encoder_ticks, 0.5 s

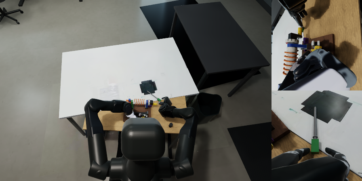R joints -74 -32 109 15 100 9 -65, 580 -203 21, 52 52 -68, 71 -70 1, 32, tips -22 104 165, -24 156 181, -27 98 112, -47 103 114, -64 103 107. L joints -95 30 -109 0 131 0 50, 380 -33 97, 60 -50 -62, -71 2 -70, 34, tips 48 107 158, 50 165 163, 42 111 103, 62 113 95, 77 117 89. Camera -90 27 1272, 52 -1 -85, -1 -100 0
1201,1683,3288,2216,3191,2149,1307,32,-22,104,165,-24,156,181,-27,98,112,-47,103,114,-64,103,107,972,2386,809,2047,3535,2052,2618,34,48,107,158,50,165,163,42,111,103,62,113,95,77,117,89

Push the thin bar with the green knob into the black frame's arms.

1199,1686,3288,2219,3191,2147,1310,35,-22,104,164,-24,155,181,-27,98,112,-47,103,114,-64,103,107,972,2386,808,2048,3534,2053,2617,0,48,107,158,50,165,163,42,111,103,62,113,95,77,117,89
